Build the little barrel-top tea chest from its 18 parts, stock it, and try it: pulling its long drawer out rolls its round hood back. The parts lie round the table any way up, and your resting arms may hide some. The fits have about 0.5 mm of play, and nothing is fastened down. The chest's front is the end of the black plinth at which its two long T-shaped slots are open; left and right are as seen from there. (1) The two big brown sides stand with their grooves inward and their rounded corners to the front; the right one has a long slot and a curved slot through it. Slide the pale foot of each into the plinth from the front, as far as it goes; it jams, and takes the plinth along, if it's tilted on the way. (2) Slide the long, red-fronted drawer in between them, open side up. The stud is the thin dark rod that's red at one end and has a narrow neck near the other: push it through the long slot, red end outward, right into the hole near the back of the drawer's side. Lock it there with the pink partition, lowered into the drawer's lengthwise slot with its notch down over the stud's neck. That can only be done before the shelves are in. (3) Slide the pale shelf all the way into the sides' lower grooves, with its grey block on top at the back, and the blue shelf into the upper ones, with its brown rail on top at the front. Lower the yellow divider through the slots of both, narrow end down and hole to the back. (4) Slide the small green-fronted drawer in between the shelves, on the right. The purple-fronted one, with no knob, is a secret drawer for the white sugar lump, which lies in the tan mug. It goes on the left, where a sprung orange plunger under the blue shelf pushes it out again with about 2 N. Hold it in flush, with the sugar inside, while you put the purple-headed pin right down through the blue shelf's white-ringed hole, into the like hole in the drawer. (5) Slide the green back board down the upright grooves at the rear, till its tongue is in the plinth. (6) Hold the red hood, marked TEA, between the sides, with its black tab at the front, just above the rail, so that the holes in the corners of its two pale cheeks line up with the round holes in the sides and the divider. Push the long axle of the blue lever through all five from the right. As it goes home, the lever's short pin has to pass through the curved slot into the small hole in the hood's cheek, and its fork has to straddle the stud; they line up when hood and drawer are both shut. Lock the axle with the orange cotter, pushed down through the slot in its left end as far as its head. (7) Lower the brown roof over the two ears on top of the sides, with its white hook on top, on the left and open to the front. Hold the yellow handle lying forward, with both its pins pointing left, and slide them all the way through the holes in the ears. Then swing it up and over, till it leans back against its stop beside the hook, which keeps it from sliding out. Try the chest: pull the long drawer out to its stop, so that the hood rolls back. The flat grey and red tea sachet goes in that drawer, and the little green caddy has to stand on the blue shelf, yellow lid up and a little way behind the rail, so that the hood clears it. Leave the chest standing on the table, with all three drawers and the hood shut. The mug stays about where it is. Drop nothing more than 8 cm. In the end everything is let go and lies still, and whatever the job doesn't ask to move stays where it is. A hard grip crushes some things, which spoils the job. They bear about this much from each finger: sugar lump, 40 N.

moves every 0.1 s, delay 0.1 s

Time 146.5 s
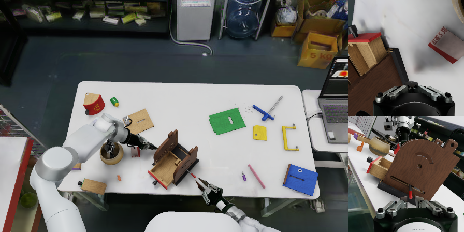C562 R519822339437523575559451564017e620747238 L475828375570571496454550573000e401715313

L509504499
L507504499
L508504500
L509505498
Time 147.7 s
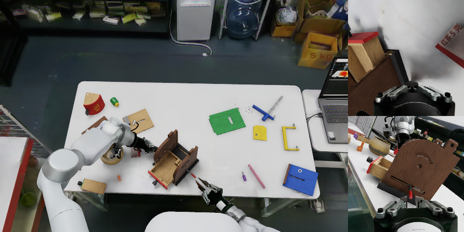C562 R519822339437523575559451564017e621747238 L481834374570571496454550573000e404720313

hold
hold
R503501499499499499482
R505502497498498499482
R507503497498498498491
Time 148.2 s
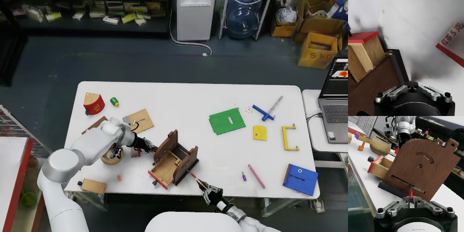C562 R520823338437525573558451566000e621746238 L482834374571571496454550573000e405720313

R505501498498498498500
R503500500
R500498502
hold
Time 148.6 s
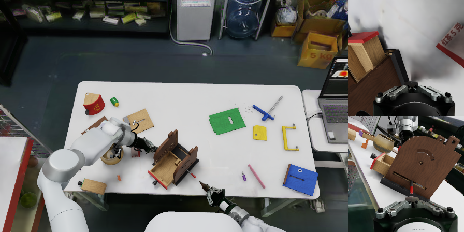C562 R521824337436527572555452568000e622744239 L482834374571571496454550573000e405720313

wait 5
R496500504
R493501508
R491500510
R491501510
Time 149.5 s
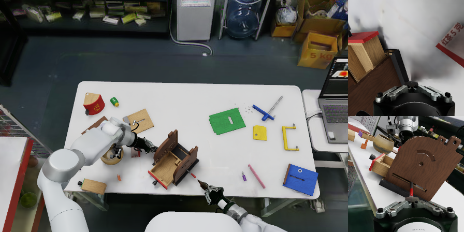C562 R519824339436527572555452568000e622746239 L482834374571571496454550573000e405720313

R493500508
R495499507
R497499506
R496499506
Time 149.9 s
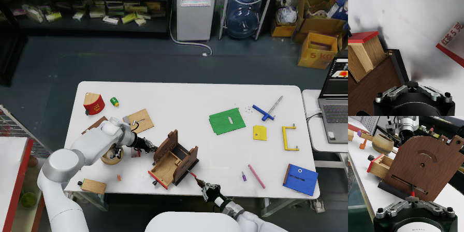C562 R516824341436527571555452568000e620748241 L482834374571571496454550573000e405720313

R496499507
R496499507
R497499507
R497499507
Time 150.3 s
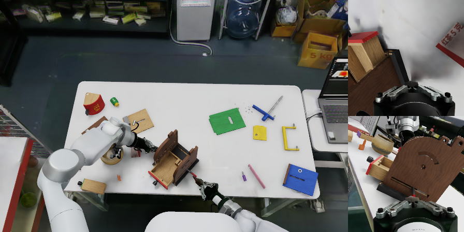C562 R514824343435527571555452568000e619749242 L482834374571571496454550573000e405720313

R497499507
R497500507
R497500507
R498500507
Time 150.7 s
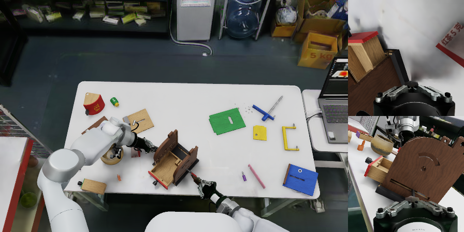C562 R512824345435527571555452568000e618751243 L482834374571571496454550573000e405720313

R500499506
R502500504
R502500504
R502500503
R503500503
R503500503
R502500503
R502500503
R502500502
R502500502
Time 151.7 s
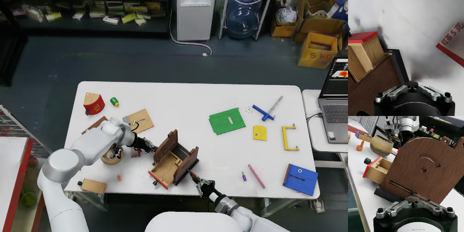C562 R511823346435527571555452568000e617752243 L482834374571571496454550573000e405720313

R502500501
R502500501
hold
hold
R500501501
R499501502
R499500502
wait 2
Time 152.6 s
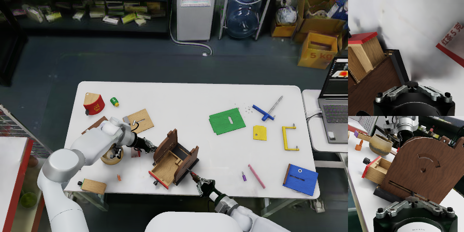C562 R511823347436527572555452568000e617752244 L482834374571571496454550573000e405720313

hold
R498500501
R496500502
R497500501
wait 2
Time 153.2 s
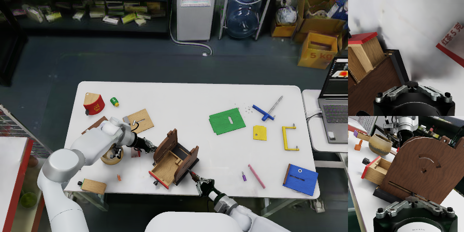C562 R511823347436527572556452568000e617751244 L482834374571571496454550573000e405720313

hold
R504499495 L497500503
R509498490 L494500506
R512497486 L489496505
R509497483 L486492503
R506497484 L485489503
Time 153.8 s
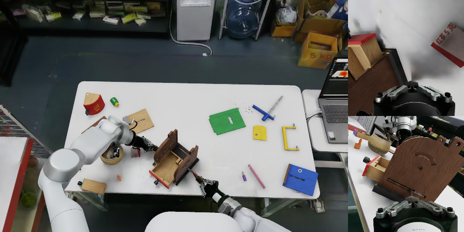C562 R516823344437527573556451567000e619749242 L479832375571570496454550573000e404720313

R504497485 L487490503
R502497487 L490492501
R499498490 L493496500
R496498493 L494497500
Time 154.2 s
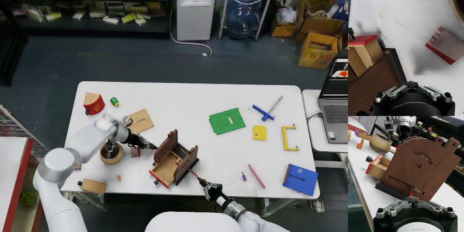C562 R519822341437527573556451567000e621746240 L475829376571570496454550573000e402718313

R495499494 L494496500
R495499494 L492495501
R496499494 L492495501
R497500496 L492495501
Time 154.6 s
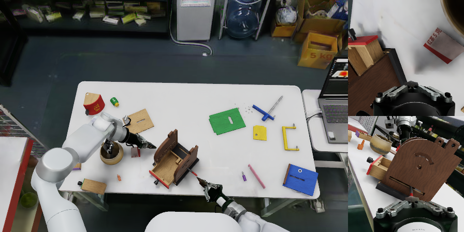C562 R518822341436527572556451567000e622746240 L473828377571570496454550573000e401717313

R498501497 L495497500
R498501497 L497499500
R499500498
hold
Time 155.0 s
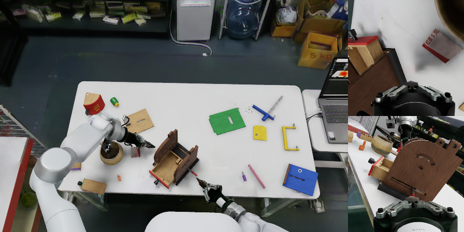C562 R518822340436527572556452568000e622745240 L472827377571570496454550573000e401716312

hold
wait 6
R500501501493501503526
R501501502485503505526
R502498506484503504520
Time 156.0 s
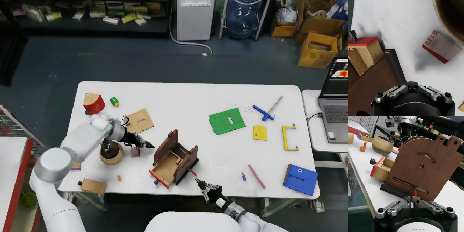C562 R518823339436531570558460571013e622745240 L472827377571571496454550573000e401716312

R501495508484502505506
R502496508484503505500
R503496508484503504500
R502496507484503504500
